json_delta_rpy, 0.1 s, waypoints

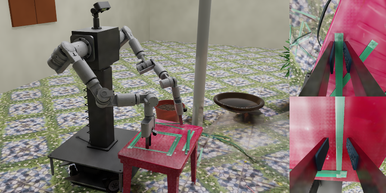R 439 -235 29, 0 0 -100, 2 -100 0, 32. L 548 166 21, 18 7 -98, 36 -93 0, 14. Camera 937 -1679 898, -32 88 -34, 94 34 0

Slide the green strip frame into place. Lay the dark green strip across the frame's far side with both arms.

{"right": {"position": {"x": -0.1, "y": 2.1, "z": 7.8}, "rotation": {"roll": -0.1, "pitch": -0.2, "yaw": -0.4}}, "left": {"rotation": {"roll": -0.1, "pitch": 0.0, "yaw": -0.3}, "grip": 0.00}}
